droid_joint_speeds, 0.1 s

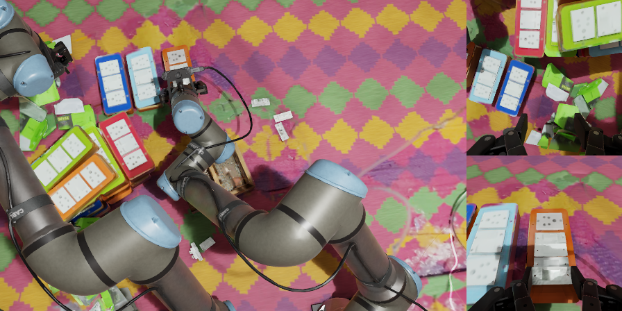R joints -50 -133 -89 -15 69 29, 765 105 71, 64 4 -77, 7 -100 0, 56. L joints -66 -129 -47 -93 89 -183, 753 415 274, 0 1 -100, -44 90 1, 66. Camera 228 41 1315, 23 -4 -97, -16 -99 0

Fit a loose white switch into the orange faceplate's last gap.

[0.00, -0.02, -0.01, 0.02, 0.00, 0.00, 0.47, 0.00, 0.00, 0.00, 0.00, 0.00, 0.00, 0.25]
